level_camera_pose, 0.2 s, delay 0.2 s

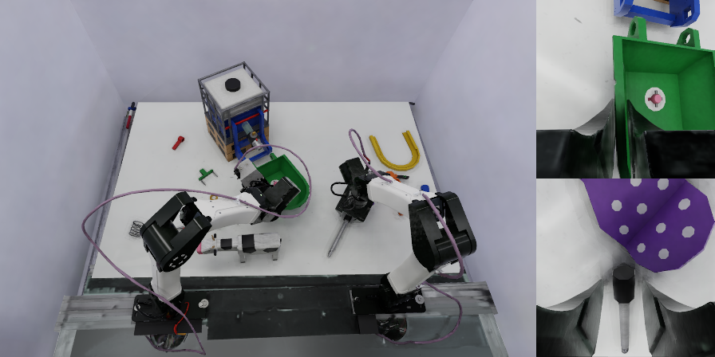R 285 963 445, 15 96 25, 86 -1 -52, 40. L -6 902 507, -26 52 81, 80 -35 49, 10. Camera 981, 2 86 52, 100 -2 0
R571741361515596525586499448040 L498726377474552581580465549010

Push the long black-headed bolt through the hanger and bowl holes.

R572742362515596525587499450036 L498725377474552581580465549000
